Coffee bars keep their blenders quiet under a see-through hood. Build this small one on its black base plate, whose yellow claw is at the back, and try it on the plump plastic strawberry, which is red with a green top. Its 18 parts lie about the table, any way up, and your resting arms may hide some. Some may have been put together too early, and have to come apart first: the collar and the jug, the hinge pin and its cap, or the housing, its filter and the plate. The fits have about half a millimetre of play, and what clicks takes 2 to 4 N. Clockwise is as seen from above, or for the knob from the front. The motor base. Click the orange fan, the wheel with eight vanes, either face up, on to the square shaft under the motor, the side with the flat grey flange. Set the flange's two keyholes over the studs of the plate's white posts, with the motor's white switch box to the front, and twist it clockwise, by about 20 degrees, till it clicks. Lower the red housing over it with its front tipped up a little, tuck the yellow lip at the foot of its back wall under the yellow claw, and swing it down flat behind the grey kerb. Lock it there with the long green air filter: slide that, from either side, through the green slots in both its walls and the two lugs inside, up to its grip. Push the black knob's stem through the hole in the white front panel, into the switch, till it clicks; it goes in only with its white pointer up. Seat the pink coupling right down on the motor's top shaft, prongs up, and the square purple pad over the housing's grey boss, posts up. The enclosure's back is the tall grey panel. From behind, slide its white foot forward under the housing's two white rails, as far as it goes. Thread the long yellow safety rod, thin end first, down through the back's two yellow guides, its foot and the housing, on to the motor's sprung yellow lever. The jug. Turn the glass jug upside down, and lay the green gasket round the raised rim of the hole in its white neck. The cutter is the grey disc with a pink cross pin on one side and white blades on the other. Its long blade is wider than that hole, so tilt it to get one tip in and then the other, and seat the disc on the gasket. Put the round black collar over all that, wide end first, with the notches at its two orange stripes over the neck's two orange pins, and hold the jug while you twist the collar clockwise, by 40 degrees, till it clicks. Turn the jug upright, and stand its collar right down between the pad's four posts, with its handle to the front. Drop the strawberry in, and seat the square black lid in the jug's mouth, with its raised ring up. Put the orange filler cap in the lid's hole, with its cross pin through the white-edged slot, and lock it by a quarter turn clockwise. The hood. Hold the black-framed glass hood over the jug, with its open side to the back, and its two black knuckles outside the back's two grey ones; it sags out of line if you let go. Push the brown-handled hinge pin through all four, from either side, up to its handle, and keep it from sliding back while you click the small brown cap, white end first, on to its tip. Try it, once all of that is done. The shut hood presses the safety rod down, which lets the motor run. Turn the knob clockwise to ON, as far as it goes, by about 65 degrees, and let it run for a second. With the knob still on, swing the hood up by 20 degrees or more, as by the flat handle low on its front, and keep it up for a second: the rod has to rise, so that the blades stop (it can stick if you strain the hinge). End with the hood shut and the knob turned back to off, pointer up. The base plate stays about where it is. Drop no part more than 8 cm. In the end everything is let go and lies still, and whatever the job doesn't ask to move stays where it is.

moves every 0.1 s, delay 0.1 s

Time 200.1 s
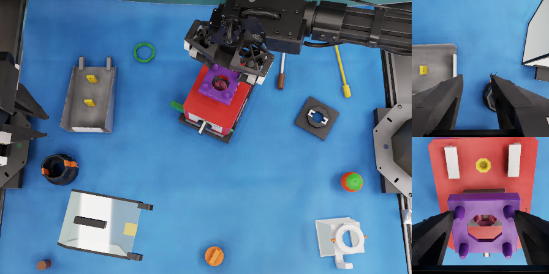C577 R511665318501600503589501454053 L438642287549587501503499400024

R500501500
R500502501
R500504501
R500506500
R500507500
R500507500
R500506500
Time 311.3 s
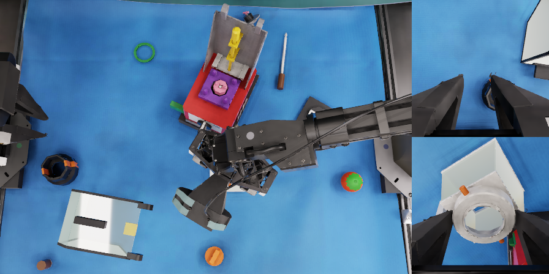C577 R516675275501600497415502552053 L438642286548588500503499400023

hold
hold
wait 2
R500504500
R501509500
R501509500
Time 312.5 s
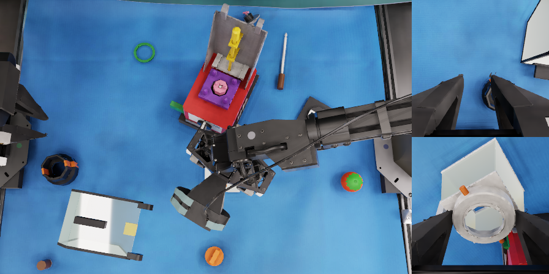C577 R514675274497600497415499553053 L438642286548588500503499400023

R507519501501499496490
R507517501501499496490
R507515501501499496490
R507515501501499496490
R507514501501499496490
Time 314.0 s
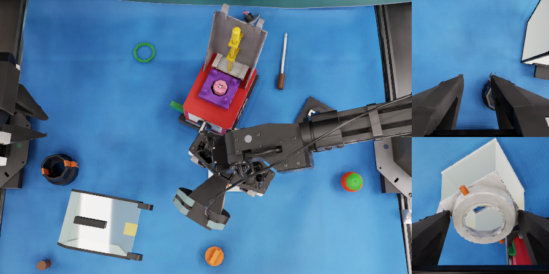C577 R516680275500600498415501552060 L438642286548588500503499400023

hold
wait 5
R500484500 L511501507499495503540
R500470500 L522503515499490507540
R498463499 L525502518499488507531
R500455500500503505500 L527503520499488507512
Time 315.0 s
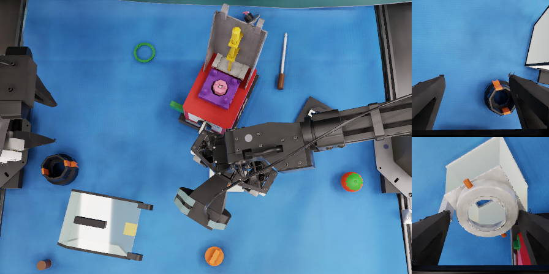C577 R517677275503600498415504553059 L442643289542591503510499400060

R504452502500507507500 L528505523498488507500
R505455503499507507500 L526505523498488506500
R512462505499509508500 L525507525498488506500
R518467505499511508500 L525508526498488505500
R519469506499512508500 L524510528498488506500
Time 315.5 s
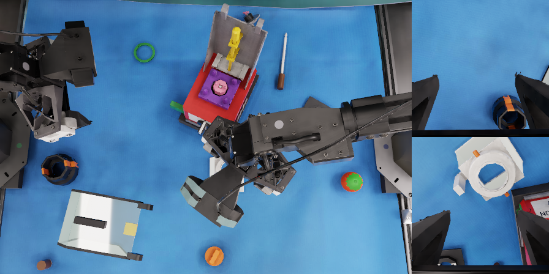C577 R521662276496600498422498562059 L453648299530595507527499404067

R521472507499512508500 L522512529498488505500
R522474507498512508500 L521513530497488505500
R522475507498512508500 L520514531497488505500
R522478508498513508500 L517515532497489504500
R523480508498513508500 L515516532497489504500
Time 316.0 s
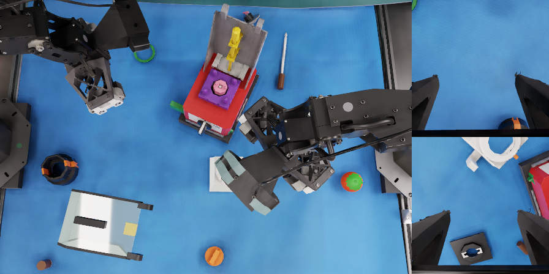C577 R532651277485599497436492576059 L462656312517598507544499410067

R523482508498513508500 L514516532497489504500
R523484508497513508500 L512517532498489504500
R523487508497513508500 L510517533498489503500
R523488508497513508500 L508518532498490503500
R523490509497513508500 L506518532497490503500
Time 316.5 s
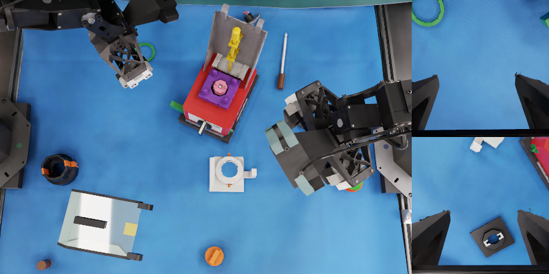C577 R543645279474596498453490588059 L467667326506600505557500418067

R524492509496513508500 L504519532497490503500
R522494508496512507500 L503516529498491502500
R525497509495515507500 L502516527498491502500
R527498510495516508500 L501515525498492501500
R518499508496512506500 L501508518499494500500
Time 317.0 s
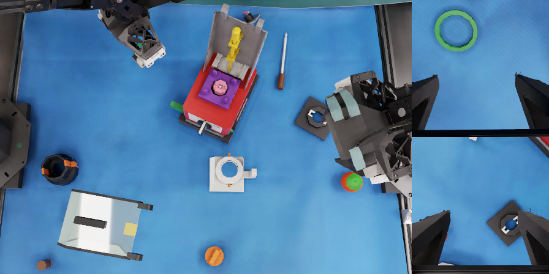C577 R556642281462592497474492596059 L468679339498600500568501426067

R515501507497510505500 L501502514500496499500
R514503507496510505500 L502499510500497499500
R514504507496510505500 L502498509500497499500
R511503506497509504500 L501497507500497499500
R508504505498507503500 L501494505
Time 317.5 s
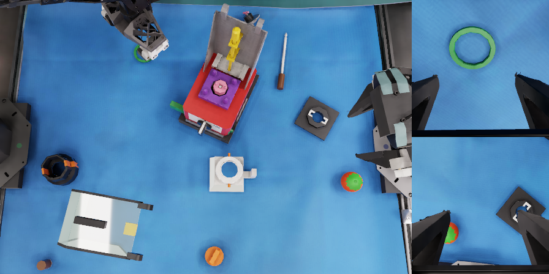C577 R564642282453588498489497599059 L468684344496600498571501430067

R505504505498506502500 L502492503
R504504504498505501500 L502491502
R504504504499505501500 L502490501
R504503504499505502500 L502490501
R503503504499505502500 L502490501
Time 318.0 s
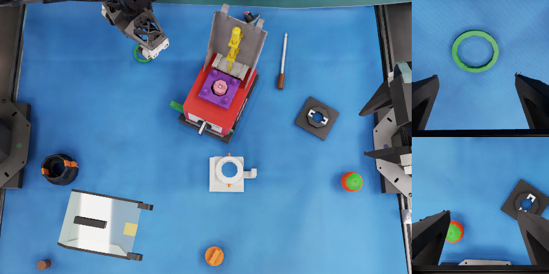C577 R568643283449586498498501600059 L468685345496600497572501431067

R500503503499503501500 L502490501
R498502502 L502491501
R497501502 L501493501
R496501502 L500497501
R496501502
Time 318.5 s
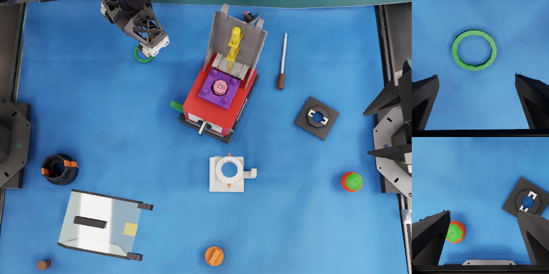C577 R570644283447585498500502600059 L468683345497600498573501431067

R496502502
R496501502
R497500501
R498499501
R499498500
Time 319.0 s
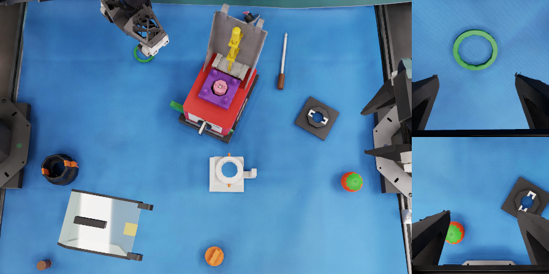C577 R569645284448586499501502600059 L468683345497600498573501431067

hold
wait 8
L500510500
L500519501
L500525500501499500500
L497522498
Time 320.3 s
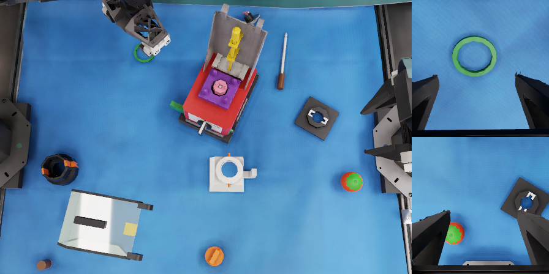C577 R569644284448585499501502600059 L469684346499600500573500432067

L495520497
L496520497
L496521497498500503500
L496519497498500503500
L496515497
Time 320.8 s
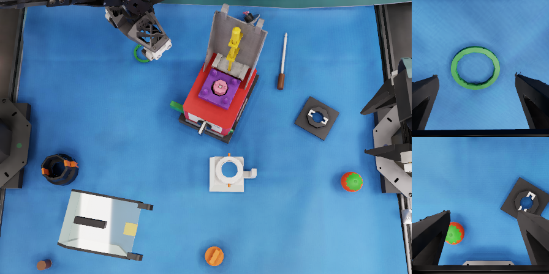C577 R569644284448586499501502600059 L469690346499600500573501432067

L496514497
L495516497
L495517496
L495517496
L495513496
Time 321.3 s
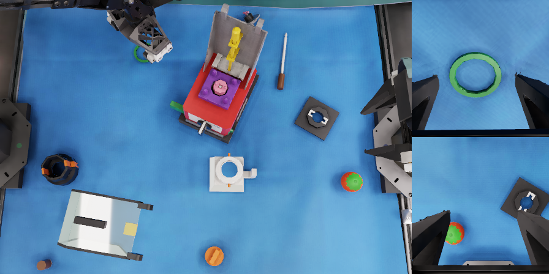C577 R569644284448585499501502600059 L469693346499600500574501432067

L495511496
L495510496
L495509496
L495509496
L495509496
L496507497
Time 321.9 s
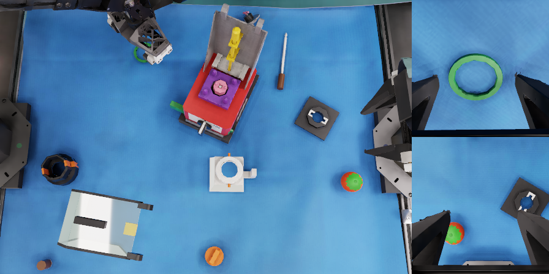C577 R569644284448585499501502600059 L469694346499600500574501432067

L498504498
L499502499
hold
hold
hold
L500500500500500500460
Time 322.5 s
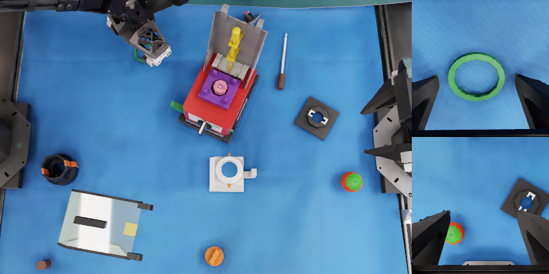C577 R569644284448585499501502600059 L468696345497600499574501432067

L500500500500500500460
L500500500500500500460
L500500500500500500460
L500500500500500500460
L500500500500500500460
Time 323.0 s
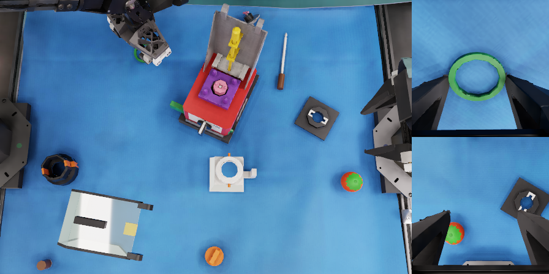C577 R569644284448585499501502600059 L468696345497600499574501432049

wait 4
L501484494500501500490
L502469488500503500490
L503458470501507499490
L505455454501510498490
L503463449501510499490
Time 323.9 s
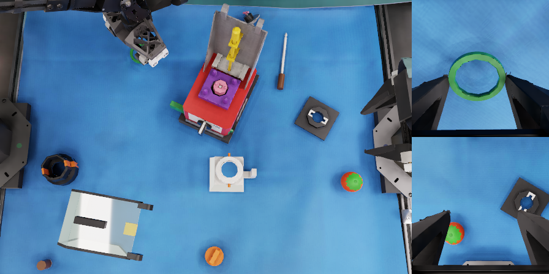C577 R569644284448585499501502600059 L468687340497600498570501429049

L499471455500509499490
L496475461500508500490
L497481474501505500490
L499482473501506500490
L499481468500507500490
